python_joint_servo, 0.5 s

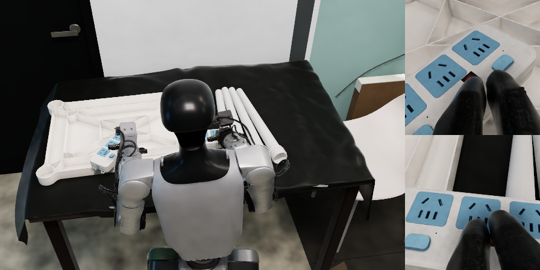R joints -14 -6 10 -26 1 59 3, 358 -103 103, 88 17 -45, 25 -96 14, 0. L joints -7 15 5 -34 -11 63 17, 338 206 103, 89 22 -39, 20 -98 -10, 0. Camera -676 42 1019, 74 -6 -66, -9 -100 -1
right.servo_j([-0.249, -0.096, 0.172, -0.450, 0.011, 1.029, 0.048])
right.gripper.move(0.000)
left.servo_j([-0.123, 0.254, 0.090, -0.601, -0.197, 1.092, 0.302])
left.gripper.move(0.000)

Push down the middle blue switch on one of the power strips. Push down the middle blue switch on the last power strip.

right.servo_j([-0.450, 0.006, 0.286, -0.448, -0.092, 1.470, -0.110])
left.servo_j([-0.376, 0.340, 0.064, -0.482, -0.190, 1.481, 0.345])
